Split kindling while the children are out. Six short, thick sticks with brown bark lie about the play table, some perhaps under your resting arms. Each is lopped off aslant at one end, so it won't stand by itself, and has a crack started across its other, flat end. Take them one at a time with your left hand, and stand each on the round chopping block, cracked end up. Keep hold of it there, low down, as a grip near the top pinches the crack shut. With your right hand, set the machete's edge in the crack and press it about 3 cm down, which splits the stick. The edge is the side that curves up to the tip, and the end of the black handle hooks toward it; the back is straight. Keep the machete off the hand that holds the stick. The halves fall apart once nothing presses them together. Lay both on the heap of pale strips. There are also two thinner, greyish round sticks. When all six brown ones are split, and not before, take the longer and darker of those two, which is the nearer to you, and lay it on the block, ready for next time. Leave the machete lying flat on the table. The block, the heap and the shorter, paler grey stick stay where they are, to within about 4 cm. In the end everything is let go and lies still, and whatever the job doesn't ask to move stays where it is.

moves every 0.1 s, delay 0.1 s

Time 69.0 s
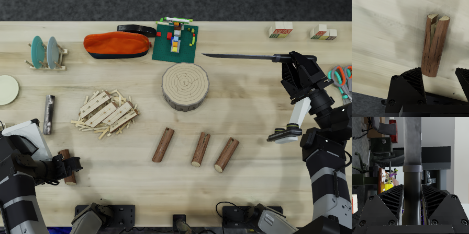C579 R571649317449499586501400500028 L408704245500600496594501533060

hold
L498503499499501500500
L497507497500502500500
L496515495499504500500
L496522493498505500500
L498524494498504500500
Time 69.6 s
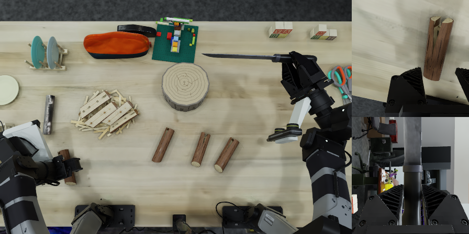C579 R571649317449499586501400500028 L407706244499600498595502531060

L500525494497502499500
L501520494497501498500
L501514494496500498500
L501508496497500498500
L500506497
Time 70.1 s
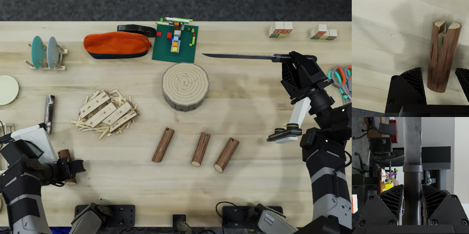C579 R571649317449499586501400500028 L406713244498600498596502528060

L500505497
L501505497
L501504497
L501504497
L500503498
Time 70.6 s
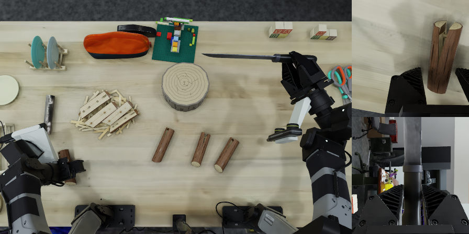C579 R571649317449499586501400500028 L406714243499600498596502528060

L500502498
hold
hold
hold
L499500499500500501460
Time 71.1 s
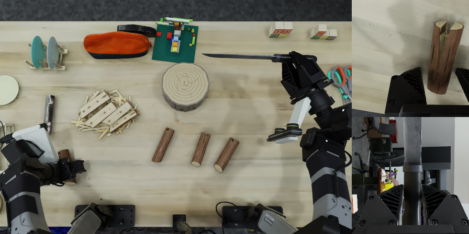C579 R571649317449499586501400500028 L407714243500600497596501528060

L500500499500500501460
L499500500500500501462
L500500500500500500468
L500500500500500500468
L500499500500500500468
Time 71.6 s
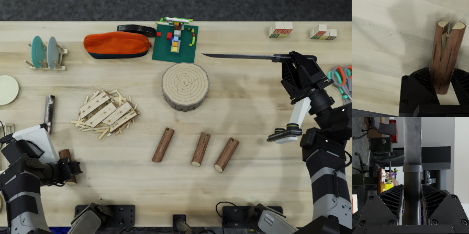C579 R571649317449499586501400500028 L407715243500600496596501528033

L501492501
L502485502501501501490
L508466509507502502490
L512449518513504504490
L519437535525507506490
L529435546532510504490
L544442548536512500490
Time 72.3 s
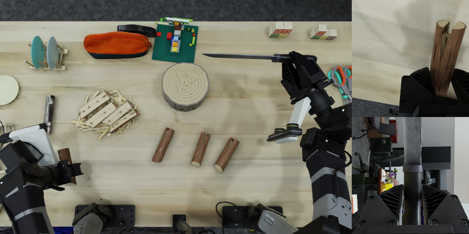C579 R571649317449499586501400500028 L412702245497600507597502523033

L553447550537514496490
L561453552536516493490
L566460550534517490490
L570469545529518487490
L571476539525518485490
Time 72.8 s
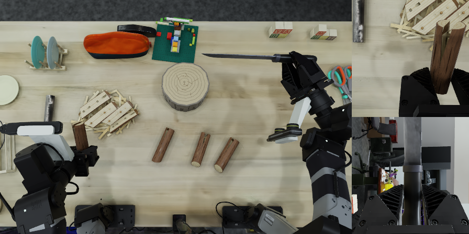C579 R571649317449499586501400500028 L432683266503584555600498498033

L570480538523519484490
L570482536521520484490
L570486534519522485490
L570490533516523485490
L567496529514525486490
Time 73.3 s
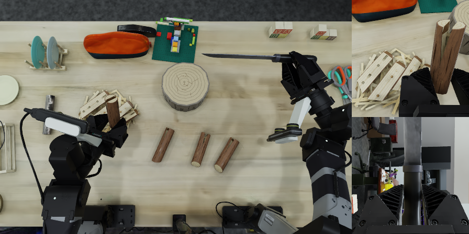C579 R571649317449499586501400500028 L457674286532554578594492467033

L565498527513526487490
L564500524512529488490
L565501522512531489490
L566503521512533489490
L567500521514534489490
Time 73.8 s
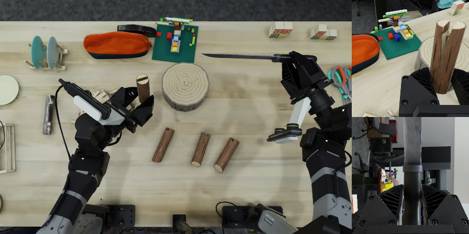C579 R571649317449499586501400500028 L479674304562527574578491438033

R494499499 L567496524514534489490
R488498498 L567496525514532490490
R473499494499501500490 L557501518510526493490
R460499491499503500490 L547506512506521495490
R444504487499503500490 L531504503504514496490
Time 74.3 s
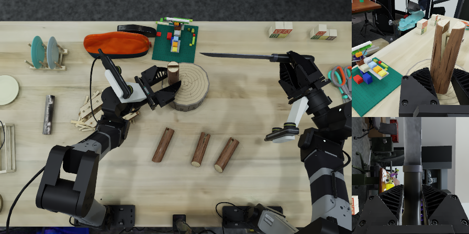C579 R567649317449500586501400501028 L501680317585507552552497415033

R441508487500505500490 L520502500503509497490
R449517491498507500490 L514500497502506498490
R459520496498509500490 L512498498501505499490
R476516499499510500490 L511498499501505499490
R486512500500509500490 L511497498501505499490
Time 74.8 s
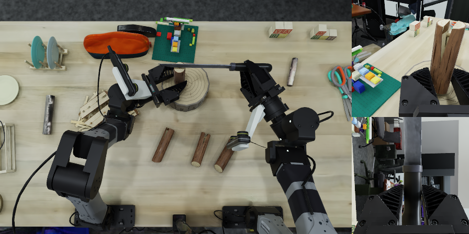C579 R542653313448502585501400503028 L505682318588504546547499412033

R497507500500507500490 L511498498500504499490
R501506499500505500490 L511498498500504499490
R501506498499503500490 L511498498500504499490
R499507497 L509497498500504499490
R498507497 L506498498
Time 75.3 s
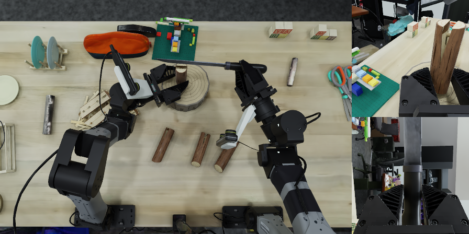C579 R540654313453501588500400501028 L506682318590504544545499410033

R497507496 L503497500
R497505497 L501498501
R498502497 L500498501
R499498498
R500498499
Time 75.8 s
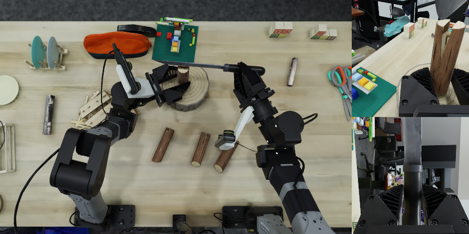C579 R540656313454503589500400503028 L508682318591503542542498409033

R499497499
R500497499
R500497499
R500498499
hold
hold
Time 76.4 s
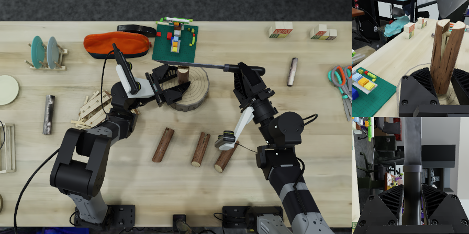C579 R540656313454502589500400503028 L508682318591503542542498409034

hold
R500504500498500500490
R500507500497500500490
R500511499495500500490
R500514499494500500490
R500518499493500500490 L500501501
R500519499493500500490 L500503501
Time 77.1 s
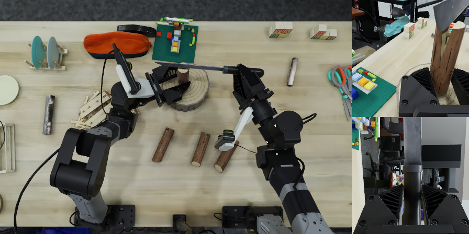C579 R540658312454506589500400507028 L508682318591503542542498409034

R500526499493500500490 L500505501
R500535499492500499490 L499505500
R500543500492500499490 L499505501
R500551500492500498490 L499505501
R500549501490500498490 L499505501
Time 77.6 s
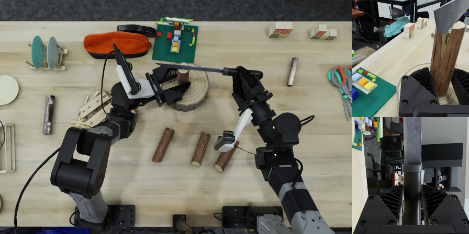C579 R540662312455506589502400508028 L508682318591503542542499409034

R499538500491499498490 L499505501
R499526500494499497490 L499504501
R499525500494499497490 L499504501
R499526500494499497490 L499504500
R499525500494499497490 L499504500
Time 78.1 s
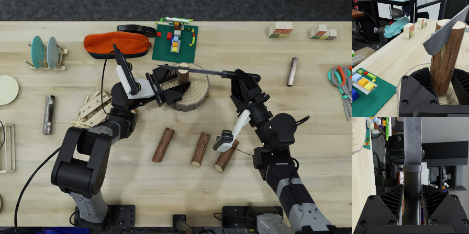C579 R540667312455508589503401511028 L508682318591502542542499409034

R499523500494499497490 L499504500
R499520499495499497490 L500504500
R499519499496499497490 L500504500
R500519499496499496490 L500504500
R500519499495499496490 L500504500
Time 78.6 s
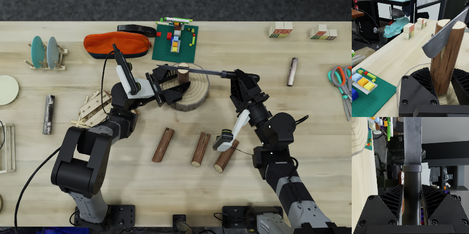C579 R540668312455509589504401512028 L508682318591502542542498409034

R500518499496500496490 L500504500
R500516499496500496490 L500504500
R500517499496500496490 L500504500
R499517498496499496490 L500504500
R499510499497499496490 L500503500
R499503499498499496490 L500503500
R499486499501499497490 L500504500
R500469500504500497490 L500504500
R503453500507500497490 L500504500
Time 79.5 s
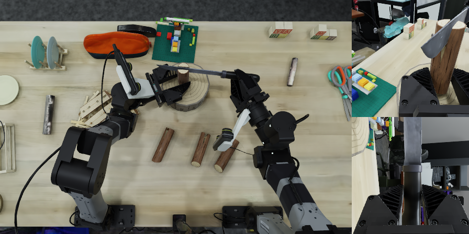C579 R540668312455512589503401515028 L508682318591502542542499409034

R505439501511499497490 L500504500
R519430500513499498490 L499503500
R531422498515499500490 L499503501
R547418499516498502490 L496499500495498500490
R555417500516497503490 L492494498493496501490
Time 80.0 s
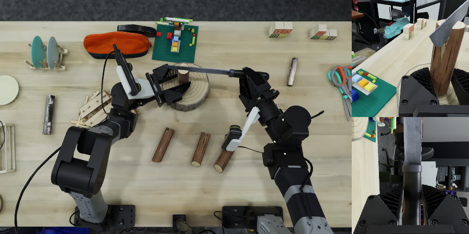C579 R547662312456517588498402518028 L508682318591502542542500409034

R559425509516495503490 L483486495486491502490
R556436517514492502490 L475479492479486502490
R549451526511489501490 L468477488474481502490
R546456530510489501490 L465473490473478502490
R533455524511490500490 L461471492474475503490
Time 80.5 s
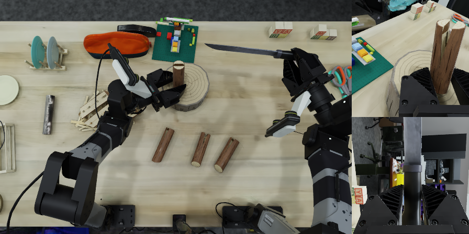C579 R573650320457509590502401511028 L504683316585520548552477418034

R523455516511492499490 L458469495477473503490
R508457504509494499490 L456467499479472505490
R502459499508495499490 L454465502480471506490
R501461497508497499490 L451463503482471507490
R502464497507498500490 L451459504484471508490
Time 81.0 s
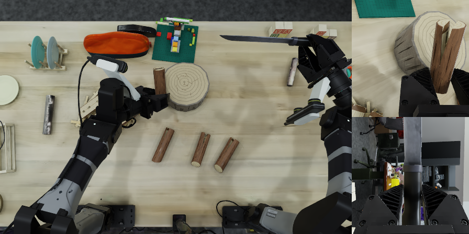C579 R582648328451505587501400507028 L487686306560563549580452465034

R503466498507499500490 L450459504485471510490
R504466498507499500490 L449462503486471511490
R503470498506499500490 L448470503485471513490
R502480498503500500490 L446482502483471515490
R500489498 L446493501481472518490
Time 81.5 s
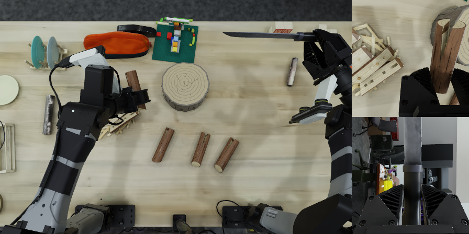C579 R583642328449501586501400502028 L470680301532587537592463507034

R499493498 L445496500481473520490
R499494498 L446497500483474523490
R499494498 L446499500483475525490
R500494498 L445506499484477527490
R500494498 L444512499484479529490
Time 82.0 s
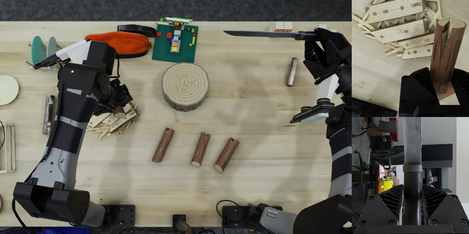C579 R583640328449501586502400502028 L450685295493600498589507545034

R500495499 L445520497487483527490
R500497499 L448525497491486524490
L459519498496490518490
L468514496499494513490
L480506498501496508490
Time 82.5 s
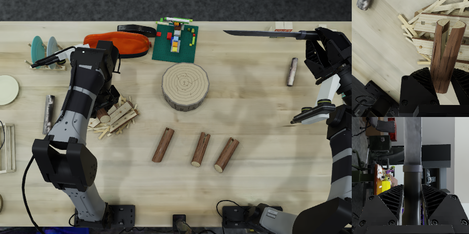C579 R583639327449500586501400501028 L434696292468591473574542553034

L487499499502498505490
L490496500503498503490
L492496500503498502490
L492496499503498502490
L492496500503498502490
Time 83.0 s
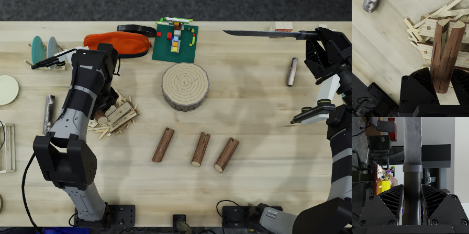C579 R583639327449500586501400501028 L432698292465589472572545553034

L494494500503498502490
L496493501503499501490
L499493501
L500494501
L500494501
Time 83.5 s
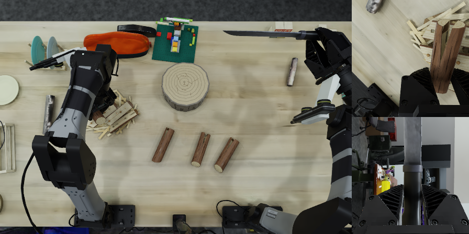C579 R583639327449500586501400501028 L430699291463589472570546554034

L500494501
L500496500
L500498500
hold
hold
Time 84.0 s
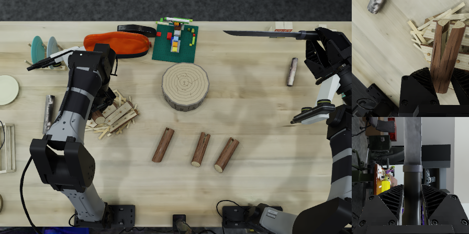C579 R583639327449500586501400501028 L430697292463589474570545556034

hold
L500504500
L500507500
L500513499
L500517499
L500516498
L500514498
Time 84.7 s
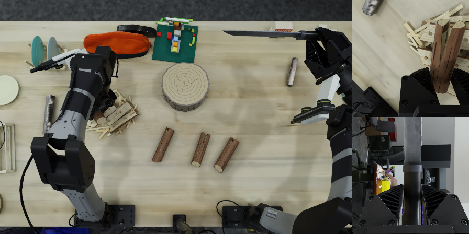C579 R583639327449500586501400501028 L430701292464590475570544556034

L500510498
L500507499
L500504499498500500528
L500504499498500500528
L500504500499500500523
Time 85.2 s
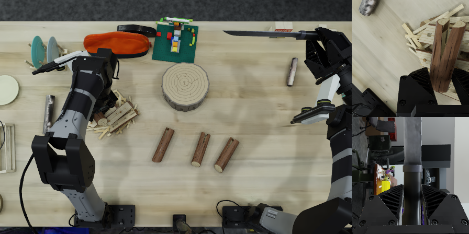C579 R583639327449500586501400501028 L430703291464590475570544556049

L501504501
L501504499
L501504500
L501504499
L501500500
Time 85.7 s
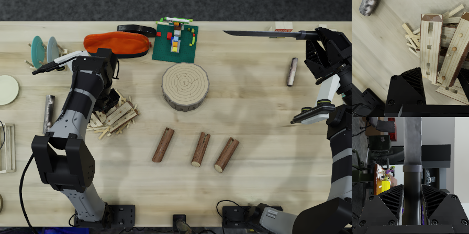C579 R583639327449500586501400501028 L430703291463590475570544556061

L502497500
L504489503
L506480504
L515473504501504498500
L524471502502507497500
L543473494503515493500
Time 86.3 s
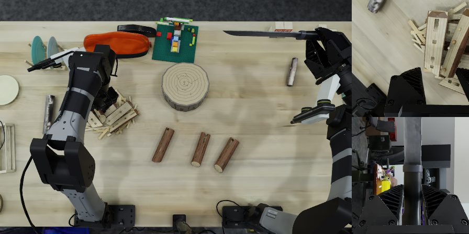C579 R583639327449500586501400501028 L431697291463589473570546555061

L560472490505522489500
L574475481505527486500
L579481474504529484500
L582492470502529484500
L582498469500529484500
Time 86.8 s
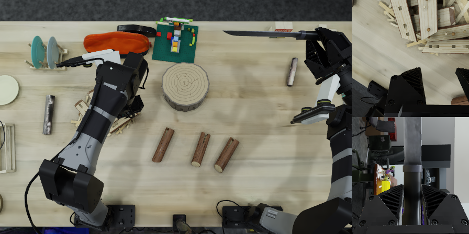C579 R583639327449500586501400501028 L454689286467594488587535534061

L581502467498528485500
L580503467498527485500
L579505466498527485500
L579507465497527485500
L577511465496527486500
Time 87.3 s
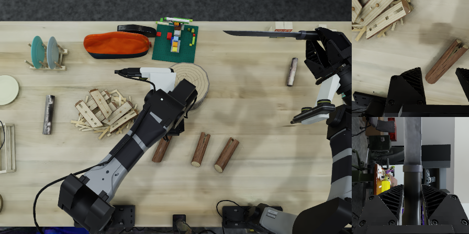C579 R583639327449500586501400501028 L486692276481598499598519499061

L576516465495526488500
L569524467494523491500
L564529470494519493500
L548523478495513495500
L536515484496508496500
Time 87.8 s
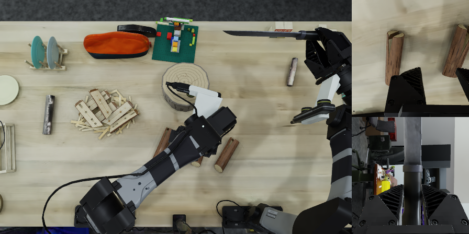C579 R583639327449500586501400501028 L513701266492600500595507471061

L524506491497505496500
L518502494498503496500
L514500495498503497500
L513500495498503497500
L513500495498503497500
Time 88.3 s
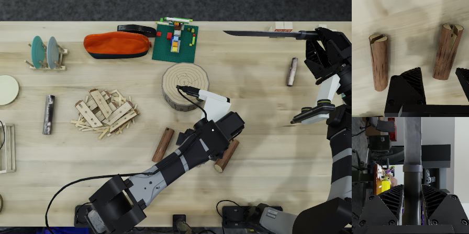C579 R583639327449500586501400501028 L517703264494600499594506468061

L512500494498503497500
L510501494498503498500
L507501496
L503501498
hold
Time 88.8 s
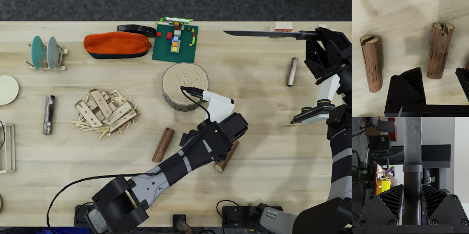C579 R583639327449500586501400501028 L520704263496600498594503466061

hold
hold
L499502496
L499504491501501500500
L498514488
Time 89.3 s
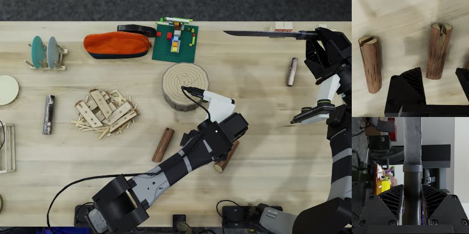C579 R583639327449500586501400501028 L521704263496600498594503465061

L493522486
L491523490
L490522494
L491516496
L491512496
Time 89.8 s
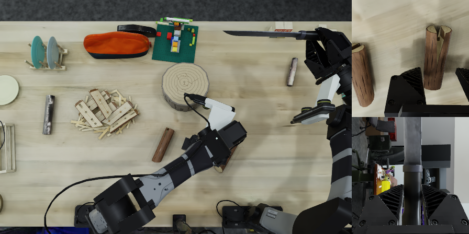C579 R583639327449500586501400501028 L522712260498600499593501462061

L492507497
L492505496499498502500
L491505496499498503500
L491505496499498503500
L492505497499498503500
L492505496499498502500
L492504497
L494502498
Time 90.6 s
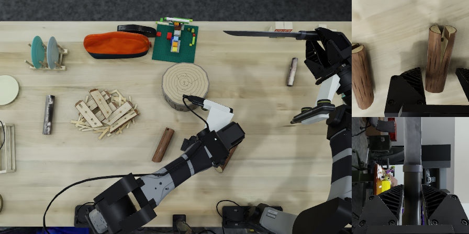C579 R583639327449500586501400501028 L521715259497600498593502463061

L499499501
L500497502
L500498502
L500498502
L500498501
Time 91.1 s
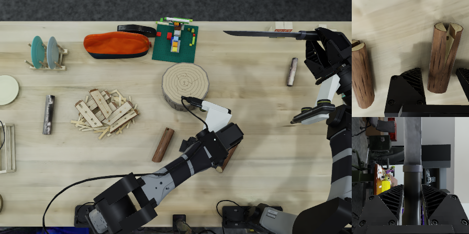C579 R583639327449500586501400501028 L520715258496600497593503464061

L500497502
L500497501
L500497501
L500497501
L500497501
L500498501
L500498501
L500498501
L501498501
L501498501
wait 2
L500499501501500500460
L500499501501500500460
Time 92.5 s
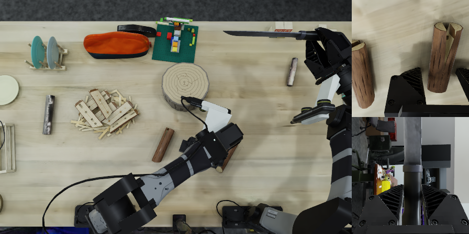C579 R583639327449500586501400501028 L520715258496600498593503464050

L500499501500500500461
L500500500500500500469
L501500500500501500469
L501500500500501500469
L500492501
L500484502500500498490
L501464507500500491490
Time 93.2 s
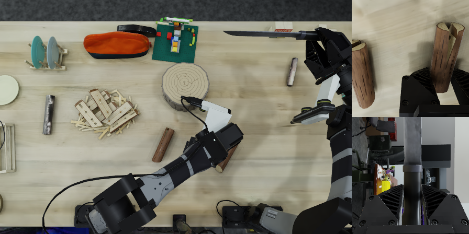C579 R583639327449500586501400501028 L519715258496600498593503464032

L504446513501500484490
L505435521502501473490
L505434526503502465490
L502445526504506461490
L497459521504509462490
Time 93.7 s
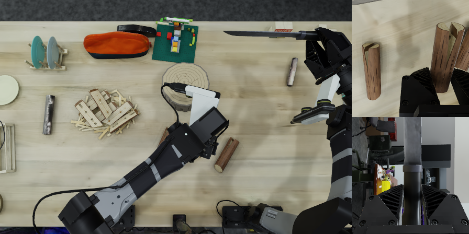C579 R583639327449500586501400501028 L519695266520598504593482466032

L497472520507513464490
L498476520510516465490
L498478522515518467490
L498479523519519468490
L498483522523521471490
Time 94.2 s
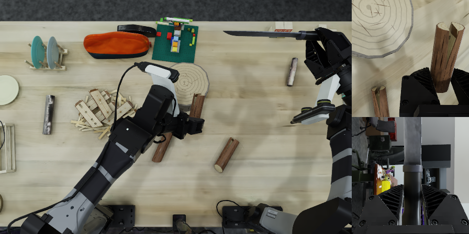C579 R583639327449500586501400501028 L515680286569569523569447452032

L498487520525521473490
L499492518527521477490
L498504517525521482490
R494502500 L497518516524520487490
R488503499500499500490 L496522518526519489490
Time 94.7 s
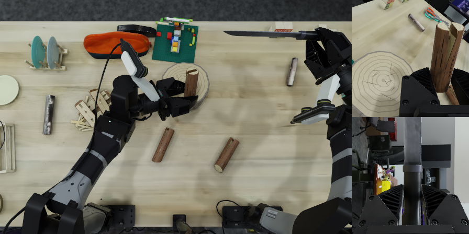C579 R583639327449500586501400501028 L512668304591526533541460418032

R472507498500496500490 L495526520527517492490
R459507497501494500490 L494531522526516495490
R442511496501491500490 L495533522520513497490
R435516495500490500490 L496529520516511499490
R434522495499490500490 L499525511509509500490
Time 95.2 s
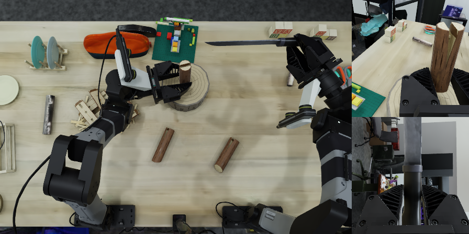C579 R569645325442501582502400502028 L509674316597503526526492404032

R436526495499491500490 L500523504505507501490
R444525496499494499490 L501520500502505501490
R452523497500496499490 L501518500501504501490
R466516499 L500516501501503500490
R477512501 L500515501500503500490
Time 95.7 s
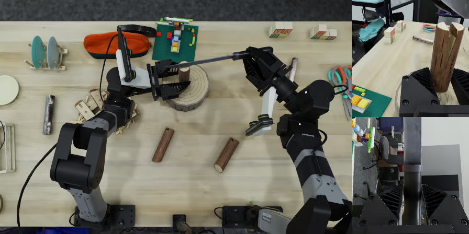C579 R544655322431503573501400505028 L509678317598502522522499402032

R489508503 L500515501499503501490
R495504504 L500515501498503501490
R498502504 L500515501498503501490
R497502503 L500514501498503501490
R496502502 L500512501
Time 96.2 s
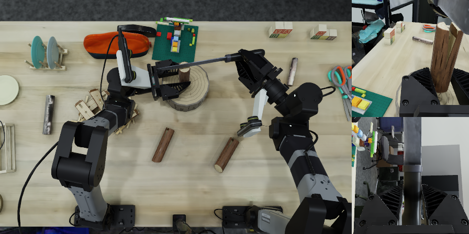C579 R541657321432503574501400505028 L509679317598501521521499402032

R496502502 L500507501
R497503502 L500502501
R498503502
R499503501
R500503501
